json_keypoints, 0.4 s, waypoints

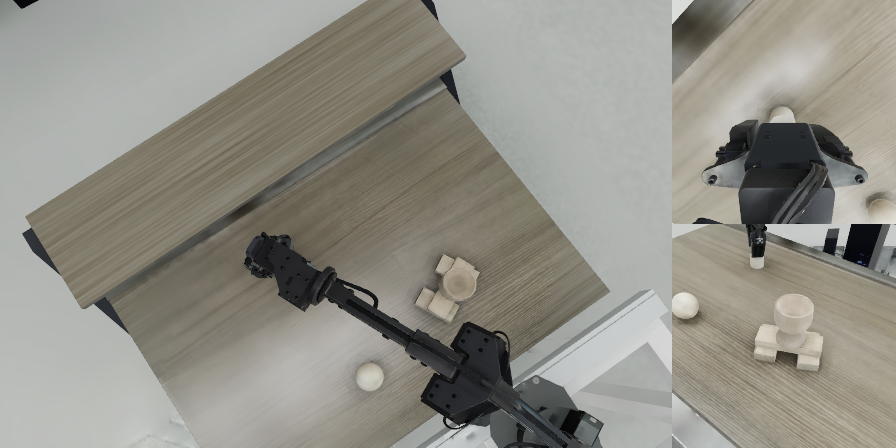R 408 197 46, -2 -1 -100, -62 -78 2, 52. Camera 284 185 934, 16 -10 -98, -53 -85 0
{"arm": {"points": [410.6, 198.1, 165.8, 430.4, 225.4, 45.2, 386.0, 169.2, 46.4]}}

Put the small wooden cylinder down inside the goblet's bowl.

{"arm": {"points": [411.0, 197.3, 154.0, 431.0, 223.3, 33.4, 387.3, 168.1, 34.7]}}
